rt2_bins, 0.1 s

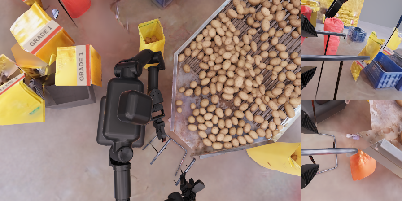R 411 -378 27, 11 48 -87, 79 -58 -21, 56. L 227 -147 -1, 27 -88 -39, -41 26 -87, 56. Camera 145 -132 1537, -1 17 -99, 100 7 0

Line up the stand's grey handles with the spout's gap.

1 128 128 128 128 128 128 103 128 128 128 128 128 128 103
